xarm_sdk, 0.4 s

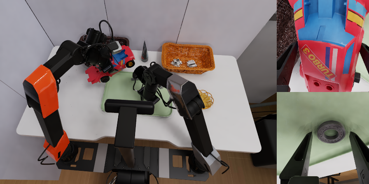R 258 -53 23, -10 9 -99, -64 -77 0, 53. L 378 126 201, 52 -31 -80, -79 -53 -30, 90. Camera -109 -34 799, 49 3 -87, 8 -100 1
right.set_servo_cartesian([257.9, -52.9, 23.2, -179.9, 7.9, -39.8])
right.set_gripper_position(483)
left.set_servo_cartesian([378.4, 125.7, 200.9, -159.3, -31.5, -67.1])
left.set_gripper_position(817)

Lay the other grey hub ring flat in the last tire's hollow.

right.set_servo_cartesian([258.3, -52.4, 21.6, -179.9, 7.9, -39.8])
right.set_gripper_position(486)
left.set_servo_cartesian([378.5, 125.8, 200.7, -159.2, -31.5, -67.1])
left.set_gripper_position(453)
